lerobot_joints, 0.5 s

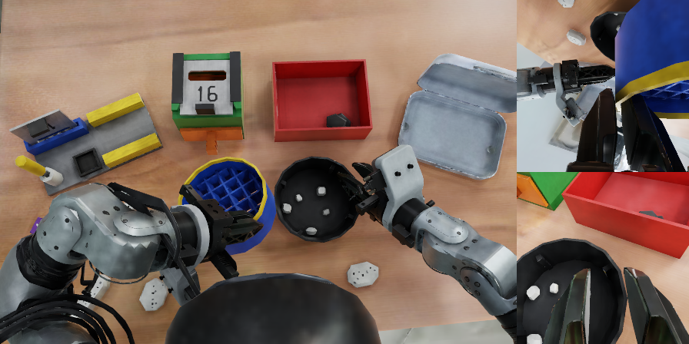R joints -7 -58 10 -32 66 32 -2, 265 -125 70, 68 50 -55, 47 -86 -20, 23. L joints -51 52 -16 -32 25 -69 -68, 187 20 158, 19 -68 -71, 70 60 -39, 6. Camera 113 16 689, 25 -1 -97, -4 -100 0
{"right_j1.pos": -6.7, "right_j2.pos": -57.7, "right_j3.pos": 10.3, "right_j4.pos": -32.1, "right_j5.pos": 65.7, "right_j6.pos": 31.7, "right_j7.pos": -1.6, "right_grip.pos": 28, "left_j1.pos": -50.6, "left_j2.pos": 52.0, "left_j3.pos": -16.2, "left_j4.pos": -32.4, "left_j5.pos": 25.1, "left_j6.pos": -69.2, "left_j7.pos": -68.0, "left_grip.pos": 7}

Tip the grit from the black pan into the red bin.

{"right_j1.pos": -8.5, "right_j2.pos": -56.5, "right_j3.pos": 11.5, "right_j4.pos": -31.2, "right_j5.pos": 66.0, "right_j6.pos": 33.7, "right_j7.pos": -5.3, "right_grip.pos": 30, "left_j1.pos": -55.9, "left_j2.pos": 52.9, "left_j3.pos": -20.6, "left_j4.pos": -37.1, "left_j5.pos": 28.7, "left_j6.pos": -72.5, "left_j7.pos": -72.2, "left_grip.pos": 0}
